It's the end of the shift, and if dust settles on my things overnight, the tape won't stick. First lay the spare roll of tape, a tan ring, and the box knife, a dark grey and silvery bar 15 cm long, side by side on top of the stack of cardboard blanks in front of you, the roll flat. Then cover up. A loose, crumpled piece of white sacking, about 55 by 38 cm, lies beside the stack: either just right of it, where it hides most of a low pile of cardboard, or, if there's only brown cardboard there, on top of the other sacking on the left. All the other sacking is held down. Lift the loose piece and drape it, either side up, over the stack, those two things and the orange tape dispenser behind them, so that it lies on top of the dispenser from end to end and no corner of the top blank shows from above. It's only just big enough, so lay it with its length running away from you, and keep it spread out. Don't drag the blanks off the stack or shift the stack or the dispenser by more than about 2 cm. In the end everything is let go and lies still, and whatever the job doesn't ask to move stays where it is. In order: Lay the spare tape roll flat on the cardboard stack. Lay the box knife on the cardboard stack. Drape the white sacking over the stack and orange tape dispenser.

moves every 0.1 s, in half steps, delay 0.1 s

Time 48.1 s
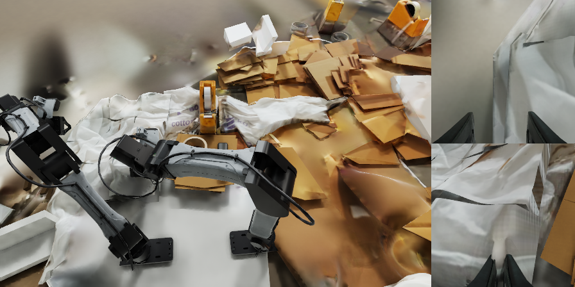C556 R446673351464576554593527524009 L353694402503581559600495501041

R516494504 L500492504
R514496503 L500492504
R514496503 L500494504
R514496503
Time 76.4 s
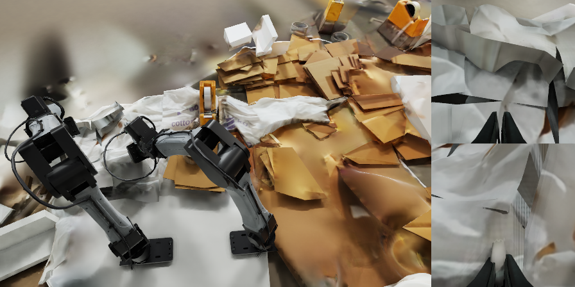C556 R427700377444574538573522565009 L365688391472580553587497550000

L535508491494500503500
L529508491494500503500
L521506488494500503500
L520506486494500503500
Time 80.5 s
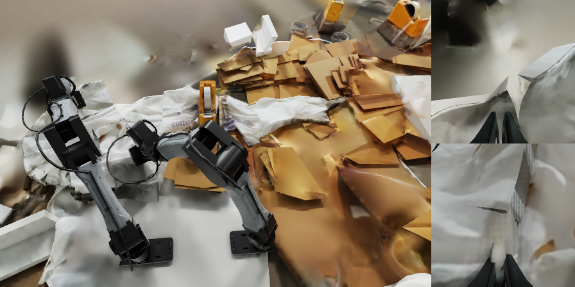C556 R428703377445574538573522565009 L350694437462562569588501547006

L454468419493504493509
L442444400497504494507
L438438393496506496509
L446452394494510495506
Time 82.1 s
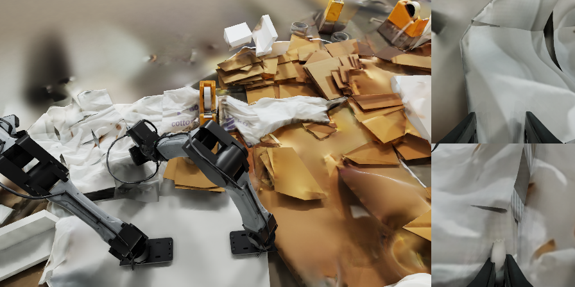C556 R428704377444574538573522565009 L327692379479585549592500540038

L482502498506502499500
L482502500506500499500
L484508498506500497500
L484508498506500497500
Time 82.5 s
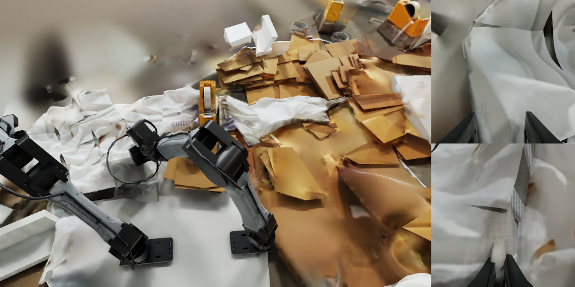C556 R428704377444574538573522565009 L327691379479584550592501539038

L486512499
L492516499
L500514502
L502506502
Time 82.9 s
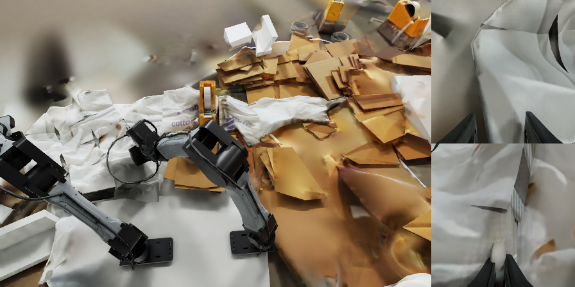C556 R428704377444574538573522565009 L325692378479583551592499539038

hold
hold
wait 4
L486514501498488502500
L474528501498478502500
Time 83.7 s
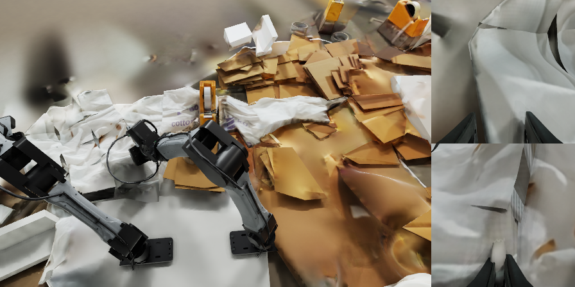C556 R428704377444574538573522565009 L325692379480583552592498539038

L476530500496478500500
L480542496494476495500
L480540498494476497500
L480532500494478499500
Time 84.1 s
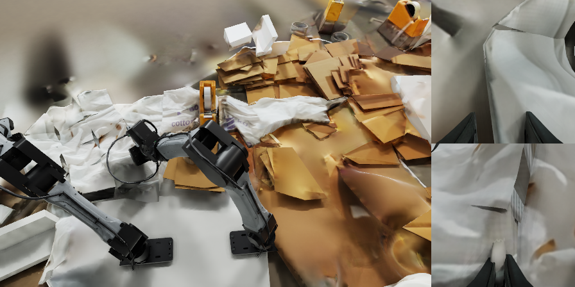C556 R428704377444574538573522565009 L320696379474583550588499547038

L486530499494482497500
L488526501496486500500
L490524503496490502500
L494524503496492502500
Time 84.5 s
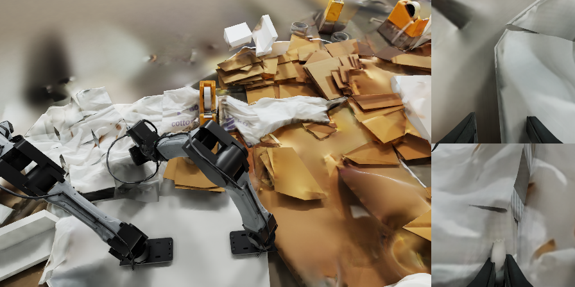C556 R428704377444574538573522565009 L319700379473583548586499552038

L496528504496494500500
L497530506496494500500
L500528504496494500500
L502524504496496500500
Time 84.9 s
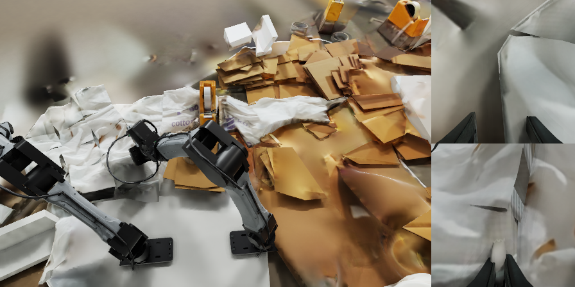C556 R428704377444574538573522564009 L317701379471583547585500552038

L504522504496496498500
L506522503496496498500
L506520503
L506516505
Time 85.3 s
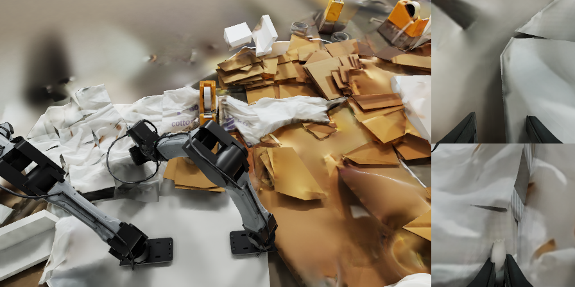C556 R428704377444574538573522564009 L317702379470583547585500553038

L508518503
L510518503
L510514503
L510512505
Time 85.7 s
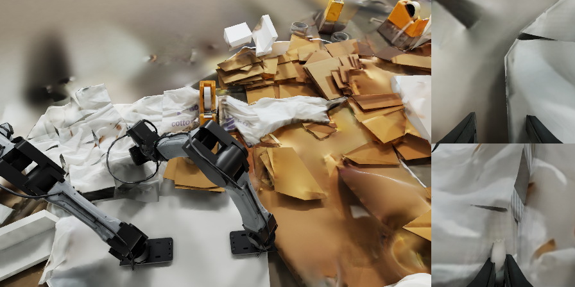C556 R428704377444574538573522564009 L317703379470584546584501555038

L510508505
L510508505
L508506505
L508504505
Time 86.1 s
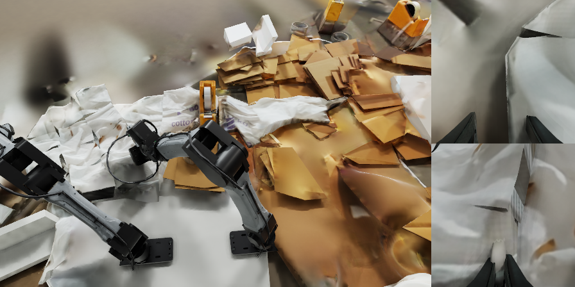C556 R428704377444574538573522564009 L317703379470584545584501555038

L508504505
L508502505
L508504505
L506502505
L506502505
L506500505
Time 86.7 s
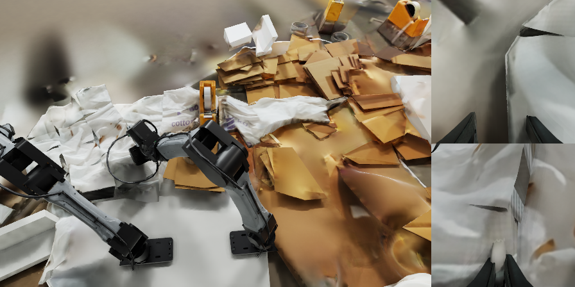C556 R428704377444574538573522564009 L317704379470584545584501555038

L506502503
L504502502
hold
L490490495
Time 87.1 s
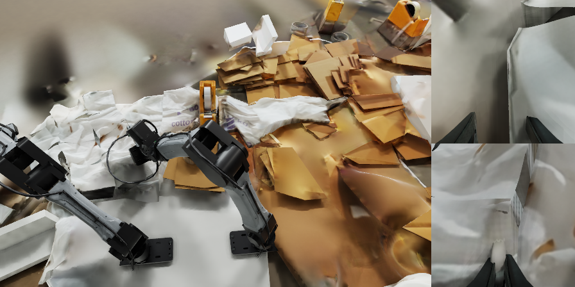C556 R428704378445574538573522564009 L319706381472585545585500553038

L487486493
L487486491
L487486491
L487486491
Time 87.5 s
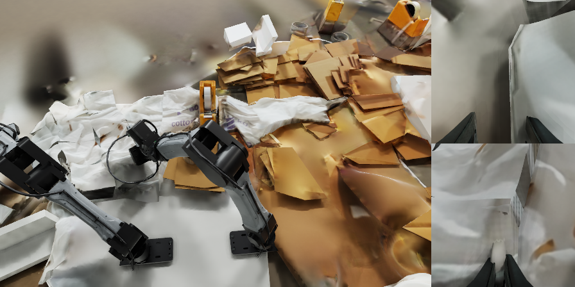C556 R428704378445574538573522565009 L319706381473585545585499553038

L488486495
L490486497
L490486497
L492488497
L492488499
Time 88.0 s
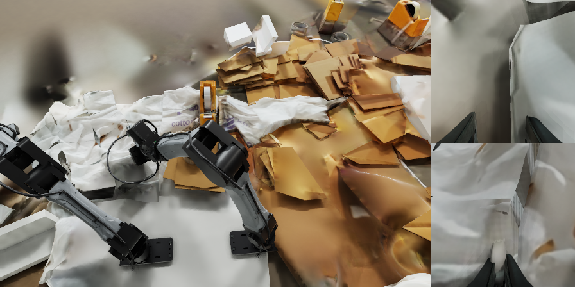C556 R428704378445574538573522565009 L319706380472585545585499553038

L494488499
L494488499
L496492500
L498492500
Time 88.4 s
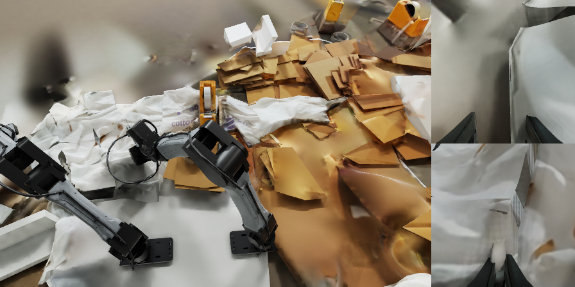C556 R428704378445574538573522565009 L319705380472584546585499553038

L498494500
L498494500
L498494500
L498494500
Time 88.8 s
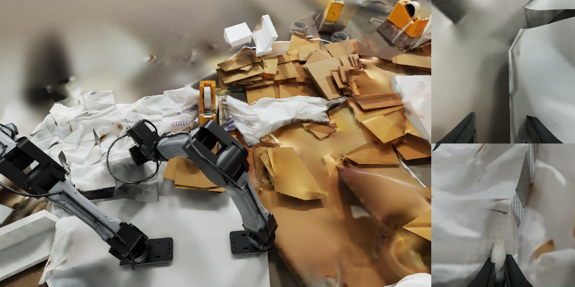C556 R428704378444574538573522565009 L318705380472584546584499553038

L500496500
hold
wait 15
L506498503500500500461
L511498507500500500461
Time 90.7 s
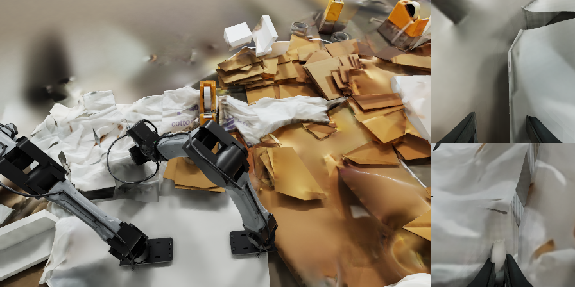C556 R428703377444574538573522565009 L318705380472584546585499553025

L515500510498500500487
L517508508498498500492
R504502502 L521512508496500498492
R504502502 L523514510496500498492
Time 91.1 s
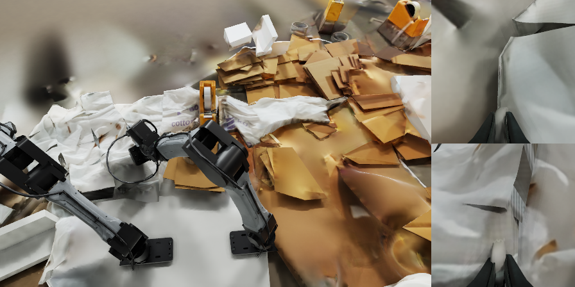C556 R427703377444574537573523565009 L319703381470583546584500554009

R504502502 L521512510
L519512508
L518512506
L515512508
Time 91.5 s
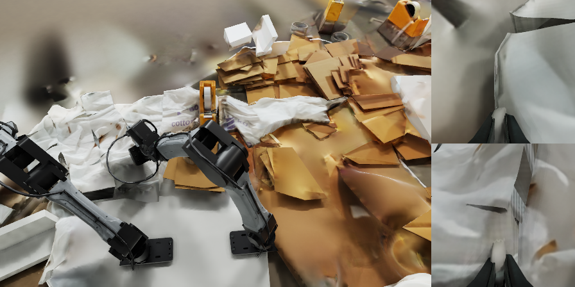C556 R427703377444574537573522565009 L319703381470583546584500555009

L515514508
L516512506
L512510505
L508506503
